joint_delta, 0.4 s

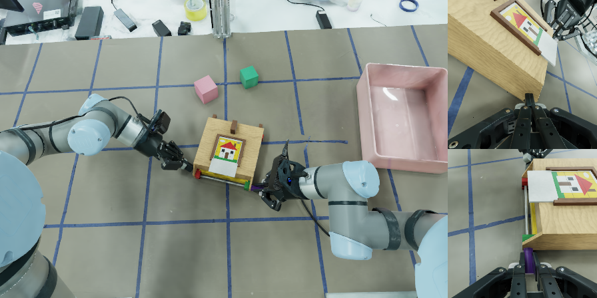R joints 86 -71 145 -175 -51 285, 399 -94 20, 17 62 -76, 96 -27 0, 14. L joints -83 -121 -109 -77 46 93, 467 108 34, -35 -74 -57, -81 -6 58, 0. Camera 177 -20 801, 41 3 -91, -2 -100 -4

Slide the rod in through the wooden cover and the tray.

R497497502503502495486 L504508506482502506499
